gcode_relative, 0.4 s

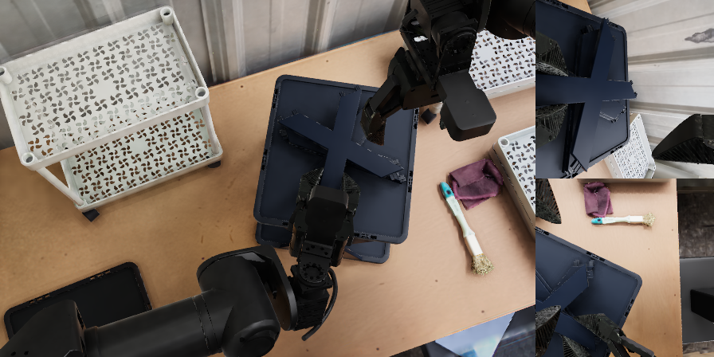R 439 -262 289, -21 1 -98, 6 100 0, 90. L 448 -153 198, 72 -48 -50, -55 -84 1, 32. Camera 175 51 1131, 31 -11 -95, -33 -94 0

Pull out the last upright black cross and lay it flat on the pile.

T1 G91 G1 X0.0 Y0.0 Z0.0 A0.0 B0.0 C0.0 S87.6
T2 G91 G1 X-0.1 Y-0.8 Z-5.1 A0.0 B0.0 C0.0 S0.0
